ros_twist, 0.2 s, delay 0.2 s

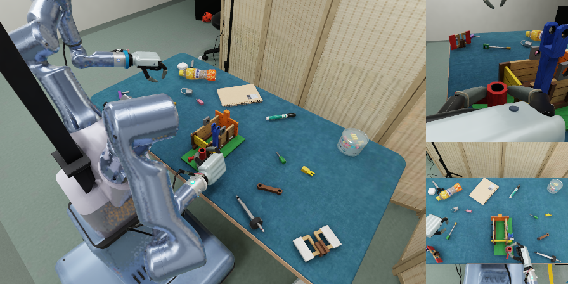R 267 -93 99, 29 94 -18, 96 -29 2, 26, tips -6 72 133, -4 121 140, -12 86 85, -30 85 81, -49 91 78. L 382 280 185, 16 -32 -93, 92 -31 26, 19, tips -8 73 133, -6 118 140, 5 86 86, 23 87 81, 41 93 79. Camera -130 -521 780, 49 47 -73, 68 -73 0

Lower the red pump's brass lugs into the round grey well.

right_twist: {linear: {x: 0.003, y: 0.000, z: -0.001}, angular: {x: 0.00, y: -0.02, z: 0.01}}
right_gripper: {position: 0.039}
right_thumb: {thumb_x: 0.000, thumb_y: 0.000, thumb_z: 0.000}
right_index: {index_x: 0.000, index_y: 0.000, index_z: 0.000}
right_middle: {middle_x: 0.000, middle_y: 0.000, middle_z: 0.000}
right_ring: {ring_x: 0.000, ring_y: 0.000, ring_z: 0.000}
right_little: {little_x: 0.000, little_y: 0.000, little_z: 0.000}
left_twist: {linear: {x: 0.000, y: 0.000, z: 0.000}, angular: {x: 0.00, y: 0.00, z: 0.00}}
left_gripper: {position: 0.023}
left_thumb: {thumb_x: 0.000, thumb_y: 0.000, thumb_z: 0.000}
left_index: {index_x: 0.000, index_y: 0.000, index_z: 0.000}
left_middle: {middle_x: 0.000, middle_y: 0.000, middle_z: 0.000}
left_ring: {ring_x: 0.000, ring_y: 0.000, ring_z: 0.000}
left_little: {little_x: 0.000, little_y: 0.000, little_z: 0.000}
